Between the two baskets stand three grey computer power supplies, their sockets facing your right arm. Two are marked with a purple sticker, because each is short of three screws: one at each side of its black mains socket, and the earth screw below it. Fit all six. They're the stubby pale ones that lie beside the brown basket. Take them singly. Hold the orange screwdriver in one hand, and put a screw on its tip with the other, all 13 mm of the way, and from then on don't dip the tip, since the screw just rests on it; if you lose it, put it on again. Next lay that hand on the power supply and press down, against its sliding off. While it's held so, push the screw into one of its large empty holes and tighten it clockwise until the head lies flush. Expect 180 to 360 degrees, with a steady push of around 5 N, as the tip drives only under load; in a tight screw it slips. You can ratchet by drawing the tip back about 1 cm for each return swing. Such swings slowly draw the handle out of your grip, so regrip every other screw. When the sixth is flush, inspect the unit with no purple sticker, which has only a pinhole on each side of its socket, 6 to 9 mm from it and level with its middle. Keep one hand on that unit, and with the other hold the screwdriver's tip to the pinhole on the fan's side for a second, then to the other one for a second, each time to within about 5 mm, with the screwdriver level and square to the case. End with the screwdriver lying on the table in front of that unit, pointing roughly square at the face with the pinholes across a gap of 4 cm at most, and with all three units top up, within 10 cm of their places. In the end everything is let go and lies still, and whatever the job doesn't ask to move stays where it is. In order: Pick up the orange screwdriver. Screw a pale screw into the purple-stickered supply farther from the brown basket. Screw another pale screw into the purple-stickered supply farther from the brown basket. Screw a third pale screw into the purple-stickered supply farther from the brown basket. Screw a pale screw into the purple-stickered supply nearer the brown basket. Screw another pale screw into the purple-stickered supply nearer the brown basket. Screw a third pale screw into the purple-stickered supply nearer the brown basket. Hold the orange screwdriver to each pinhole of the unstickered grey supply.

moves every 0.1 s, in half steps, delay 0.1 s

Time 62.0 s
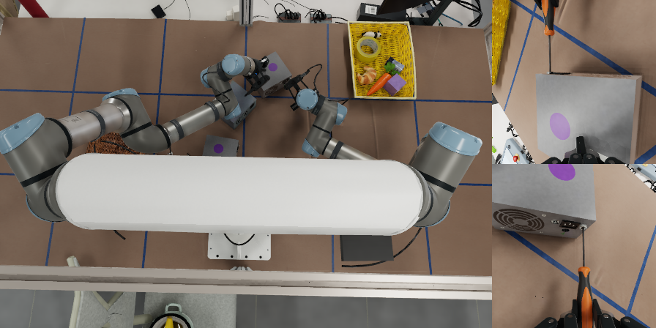C575 R564890426510592538581470550024 L520882459543582539430557457000

R498492499460498565490 L493514494
R499492498460500565490 L493514494
R501494498460500565490 L493514494
R501494498460500565490 L493514494
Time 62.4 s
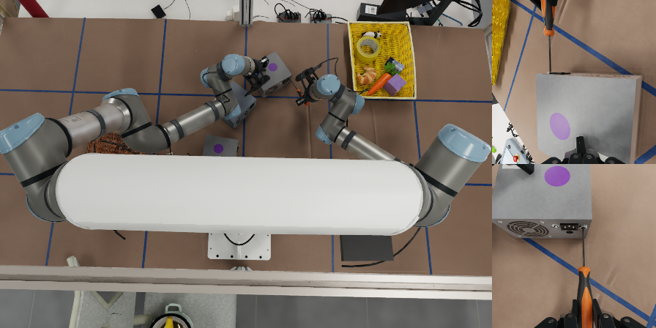C575 R564890426481596520585506552024 L520882459543582539430557457000

R503494497460498565490 L493514494
R506496495460498565490 L493514494
R505496497464498560490 L493514494
R503496497465498554490 L493514494
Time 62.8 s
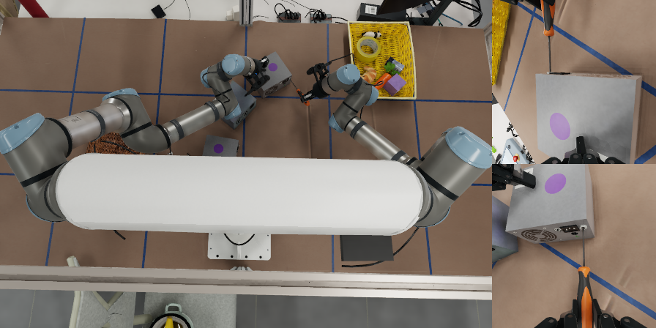C575 R564890426458591506580534549024 L520882459543582539430557457000

R500498500477500537490 L493514494
R495500503488500519490 L493514494
R502502492496502505490 L493514494
R509504482503502497490 L493514494
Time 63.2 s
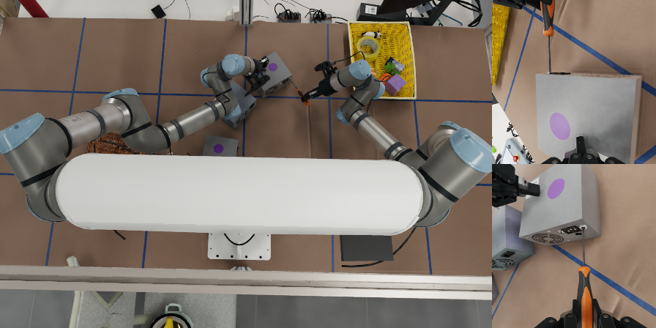C575 R564890426443582497573552545024 L520882459543582539430557457000

R512504481514502479490 L493514494
R515504477523500463490 L493514494
R516498482535498439490 L493514494
R522492483545496419490 L493514494
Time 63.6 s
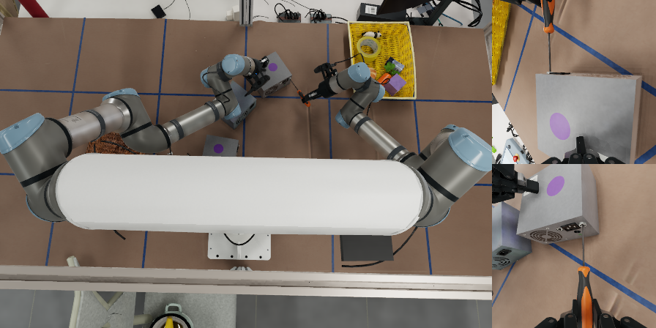C575 R565890425449586502576545546024 L520882459543582539430557457000

R515492490549496412490 L493514494
R512490493551496411490 L493514494
R507492496550498415490 L493514494
R503492497551498417490 L493514494
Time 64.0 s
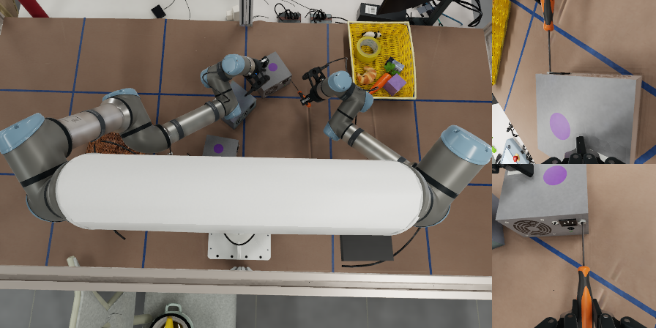C575 R566890424480596519585507552024 L520882459543582539430557457000

R499492498551498419490 L493514494
R494492498551498419490 L493514494
R492492500550498421490 L493514494
R490492499550498421490 L493514494
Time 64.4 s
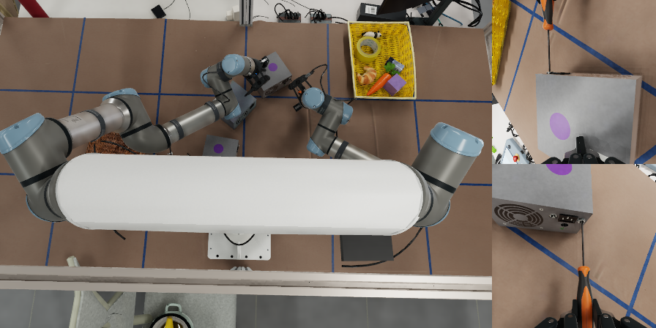C575 R566890424513591539581467549024 L520882459543582539430557457000

R488492499550496421490 L493514494
R488494499550496421490 L493514494
R490496499550496421490 L493514494
R488496499550496421490 L493514494
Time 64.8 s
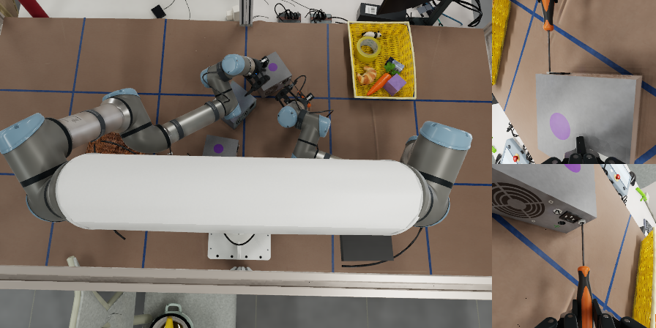C575 R566890425543569559561430537023 L520882459543582539430557457000

R491498502547496426490 L493514494
R492498506543496431490 L493514494
R490498512531498451490 L493514494
R489498517520502468490 L493514494
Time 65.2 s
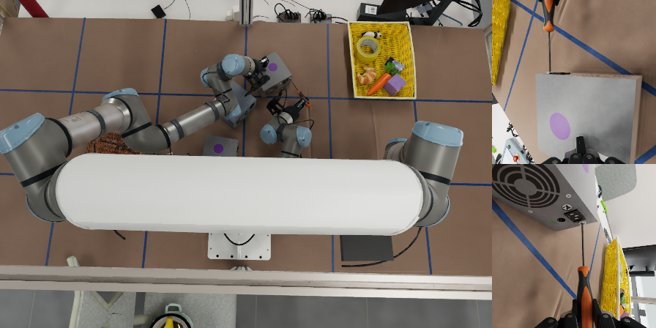C575 R566890425558544569538411524023 L520882459543582539430557457000

R488500513505502489490 L493514494
R489500509496502505490 L493514494
R490500505487502523490 L493514494
R491500503479500536490 L493514494
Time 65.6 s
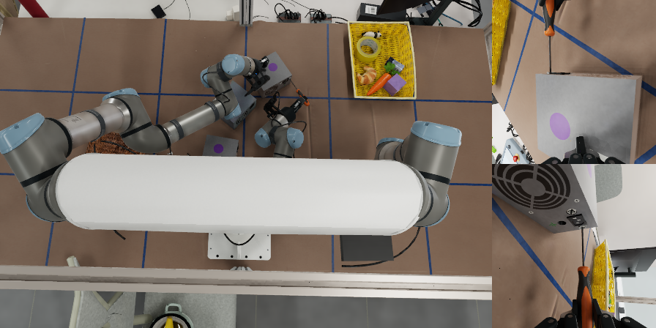C575 R565890426562535570531407520023 L520882459543582539430557457000

R489496503470498552490 L493514494
R487492502462496564490 L493514494
R487492500459496569490 L493514494
R487492500458496571490 L493514494
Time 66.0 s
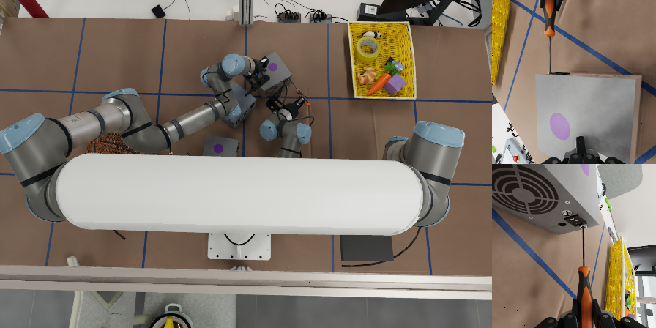C575 R565890427552558563551420532023 L520882459543582539430557457000

R489492501458496571490 L493514494
R489492501461498570490 L493514494
R491492502461498568490 L493514494
R492490500461498568490 L493514494
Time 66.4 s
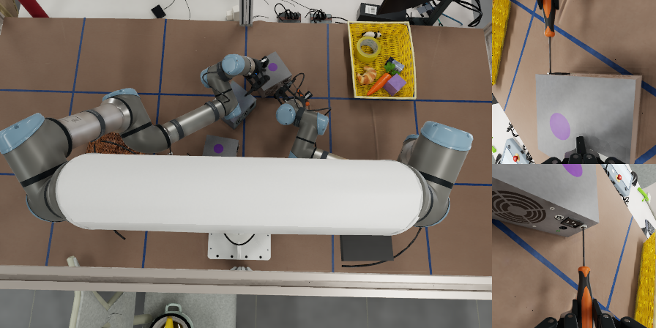C575 R564890427534578552569441543023 L520882459543582539430557457000

R494490500461498568490 L493514494
R494490500461498568490 L493514494
R496490501462498566490 L493514494
R498492501460498565490 L493514494
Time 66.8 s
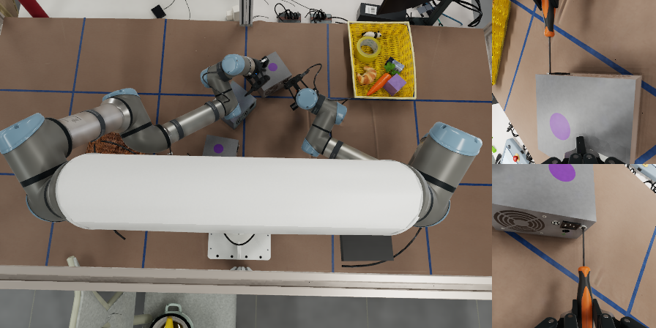C575 R564890426507593536582474551023 L520882459543582539430557457000

R498492499460500565490 L493514494
R500492500460500565490 L493514494
R501494498460500565490 L493514494
R502494499460500565490 L493514494
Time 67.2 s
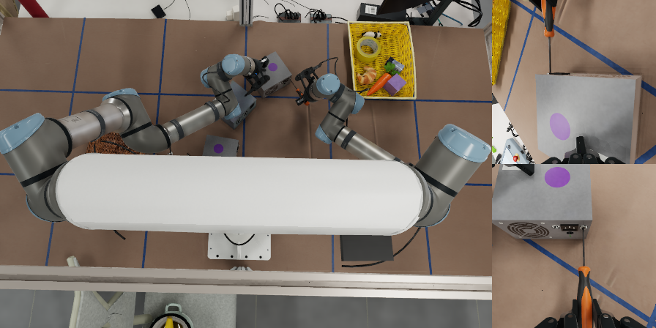C575 R564890426484596522585502552023 L520882459543582539430557457000

R505494497460498565490 L493514494
R506494495460498565490 L493514494
R505496497464498560490 L493514494
R502496499465498554490 L493514494
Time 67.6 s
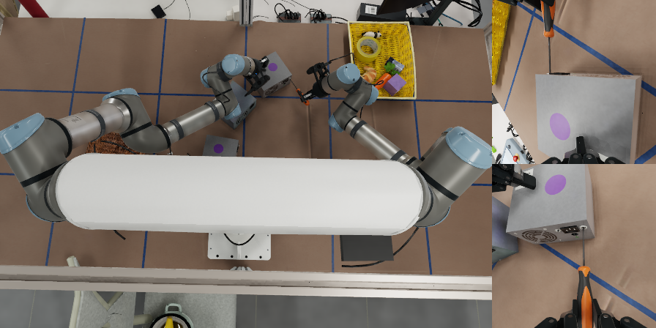C575 R564890426455589504579537549023 L520882459543582539430557457000

R500498500477500537490 L493514494
R497500503488502519490 L493514494
R495500503495502509490 L493514494
R495500503 L493514494
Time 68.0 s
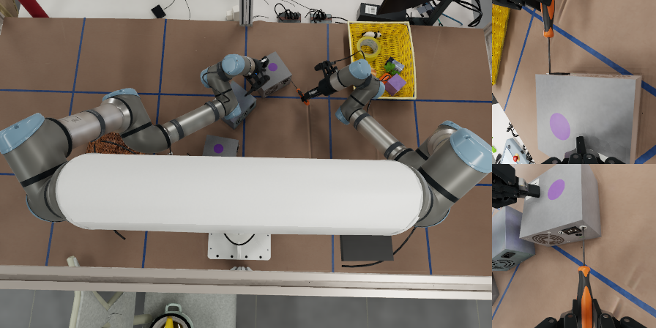C575 R564890426443582497573552545023 L520882459543582539430557457000

R497500503 L493514494
R497500503 L493514494
R497500503 L493514494
R497500503 L493514494
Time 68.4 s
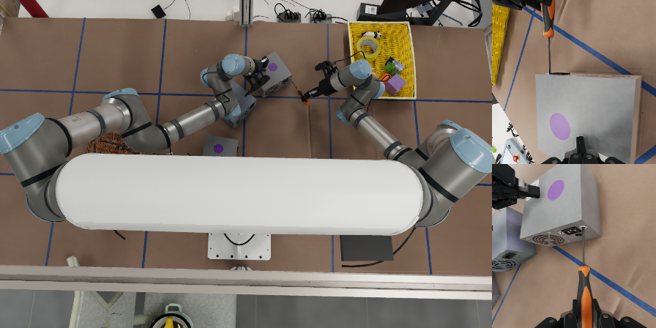C575 R564890426442582497572553544023 L520882459543582539430557457000

R497500503 L493514494
R497500503 L493514494
R497500503 L493514494
R497500503 L493514494
R497498503 L493514494
R497498503 L493514494
R497498503 L493514494
R502500492503500497490 L493514494
R509502482506500493490 L493514494
R514502481517498478490 L493514494
R515502477526498462490 L493514494
R518498480537496438490 L493514494
R520490483547494420490 L493514494
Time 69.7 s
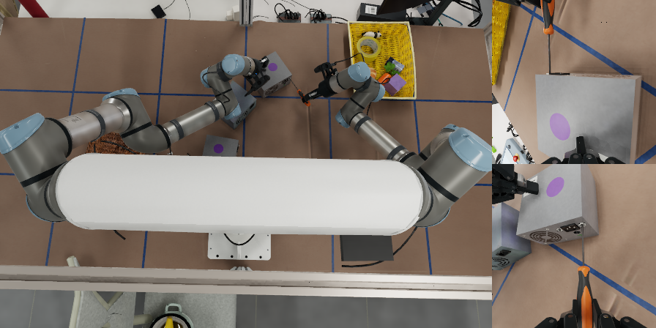C575 R565890425449586502576544547023 L520882459543582539430557457000

R514490487551496413490 L493514494
R510488493553496411490 L493514494
R504490495553498413490 L493514494
R499490498552498415490 L493514494
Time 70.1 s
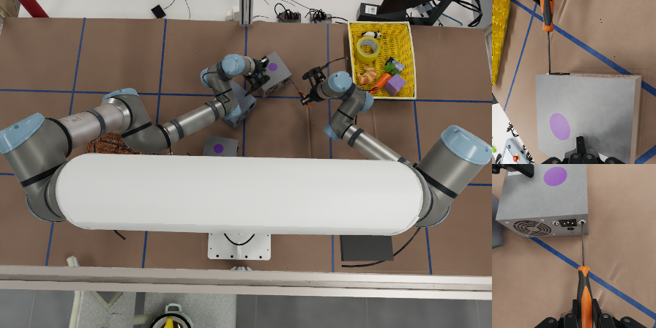C575 R566890425480596520585506553023 L520882459543582539430557457000

R496492499551498417490 L493514494
R490490499553498420490 L493514494
R490490499553496420490 L493514494
R488492499553496420490 L493514494
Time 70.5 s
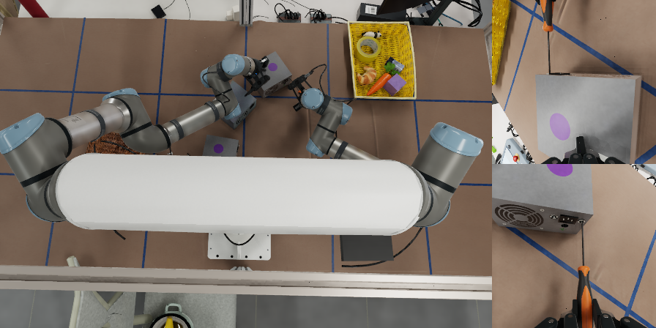C575 R566890425514590541580466550023 L520882459543582539430557457000

R488492499553496420490 L493514494
R486494498553496420490 L493514494
R488496497551498419490 L493514494
R487496496551496419490 L493514494
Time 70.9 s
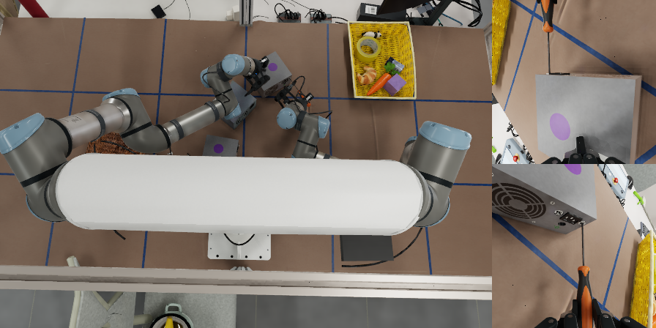C575 R566890425541570559561431539023 L520882459543582539430557457000

R489498501547496424490 L493514494
R491500503544496429490 L493514494
R490500512531498451490 L493514494
R489500517519500470490 L493514494
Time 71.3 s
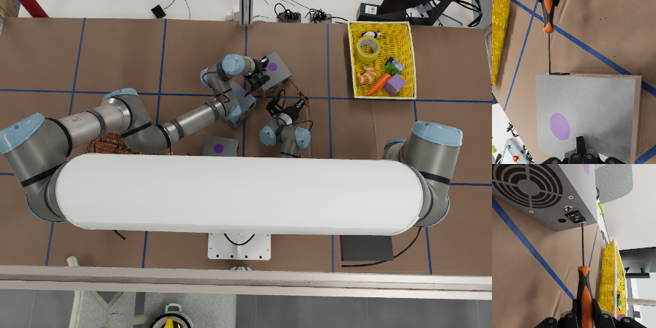C575 R566889425559540570535409523023 L520882459543582539430557457000

R489500516507502490490 L493514494
R491500510498502506490 L493514494
R490500505487502521490 L493514494
R493498504480502534490 L493514494
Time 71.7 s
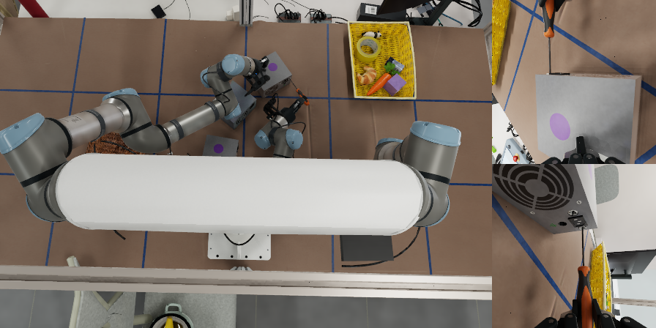C575 R565890427562532572528406518023 L520882459543582539430557457000

R489496501471498548490 L493514494
R487492502464496560490 L493514494
R489492501462496566490 L493514494
R489492501462496566490 L493514494
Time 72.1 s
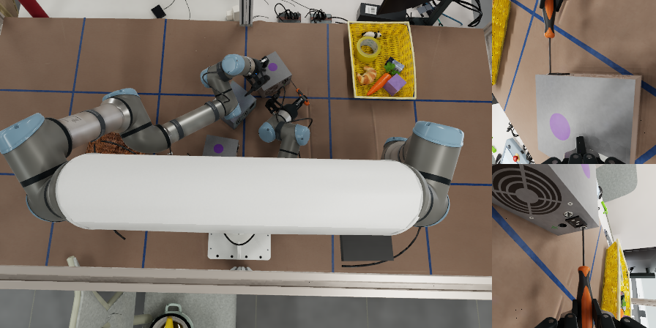C575 R564890427553554565547417530023 L520882459543582539430557457000

R491492502462498566490 L493514494
R491492502462498564490 L493514494
R491492502462498564490 L493514494
R493492502463498562490 L493514494
